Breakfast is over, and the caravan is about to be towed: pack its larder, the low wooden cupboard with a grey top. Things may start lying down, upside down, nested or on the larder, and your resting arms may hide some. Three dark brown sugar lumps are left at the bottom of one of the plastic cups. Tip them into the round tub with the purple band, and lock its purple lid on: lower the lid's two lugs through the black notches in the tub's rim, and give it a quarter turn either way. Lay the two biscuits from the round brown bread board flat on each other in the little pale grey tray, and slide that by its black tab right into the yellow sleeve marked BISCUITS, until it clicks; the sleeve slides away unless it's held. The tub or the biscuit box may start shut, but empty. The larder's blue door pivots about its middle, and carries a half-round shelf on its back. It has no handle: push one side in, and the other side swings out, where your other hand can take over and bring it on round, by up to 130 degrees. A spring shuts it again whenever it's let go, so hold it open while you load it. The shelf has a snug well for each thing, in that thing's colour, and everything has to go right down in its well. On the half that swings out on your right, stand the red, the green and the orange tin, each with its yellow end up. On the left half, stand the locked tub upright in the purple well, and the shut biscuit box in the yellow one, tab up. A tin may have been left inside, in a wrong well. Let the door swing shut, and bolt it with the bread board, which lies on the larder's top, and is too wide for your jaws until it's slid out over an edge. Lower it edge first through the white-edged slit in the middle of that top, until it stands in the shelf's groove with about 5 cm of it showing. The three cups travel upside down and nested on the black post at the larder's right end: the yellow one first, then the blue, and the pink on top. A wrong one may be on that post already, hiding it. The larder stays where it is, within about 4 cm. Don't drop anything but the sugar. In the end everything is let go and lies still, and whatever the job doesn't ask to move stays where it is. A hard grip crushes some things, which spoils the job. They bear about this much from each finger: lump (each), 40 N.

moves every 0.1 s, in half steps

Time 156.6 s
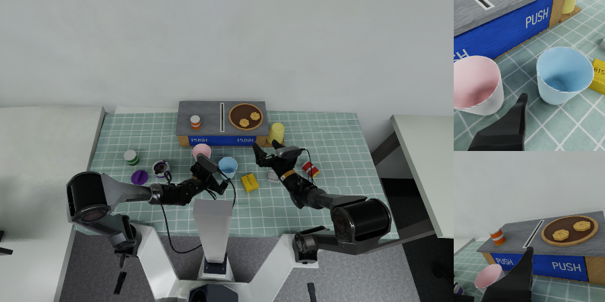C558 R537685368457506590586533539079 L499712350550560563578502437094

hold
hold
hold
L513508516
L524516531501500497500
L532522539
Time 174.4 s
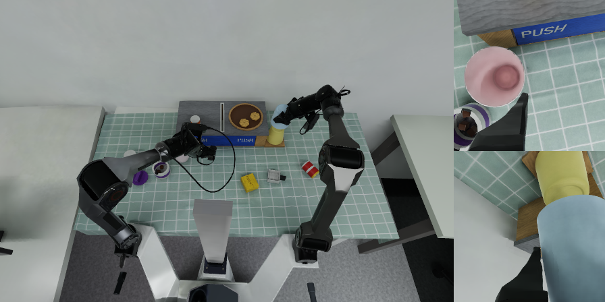C558 R558694407454582534439499421066 L478709370505591540599502484093

R501534502506502504490 L441490510499478498500
R501546502509502505490 L419484513499470498500
R505528507510502502490 L432486509500476500500
R505532507509500501490 L434498513500476500500
R505542507506500499490 L427510518500474500500
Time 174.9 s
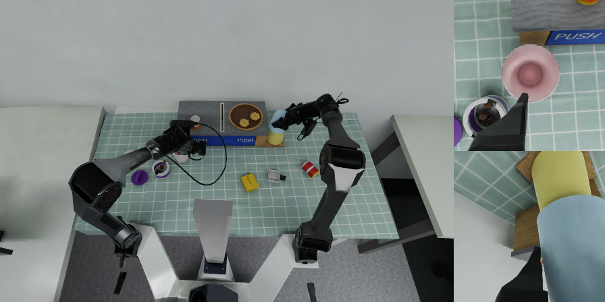C558 R558701407451579536439498421066 L468708372500592540600501497093

R504552505 L419516524499472498500
R504566505 L444510517501480497500
R504574505 L474502511503490497500
R506568504 L493496505505498496500
R505558502 L498496505
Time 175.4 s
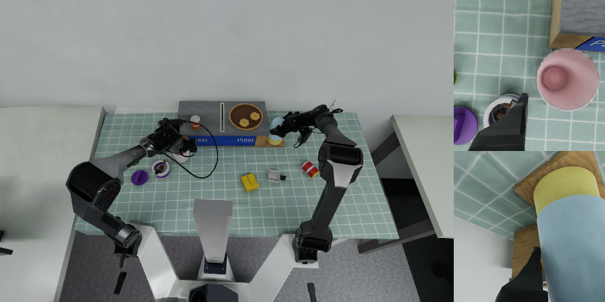C558 R558714407450579537439498421066 L458710375494592538600502510093

R505538502 L500496504
R503526503 L500494504
R503516503 L499496503
R505510502 L496498502
R504508500
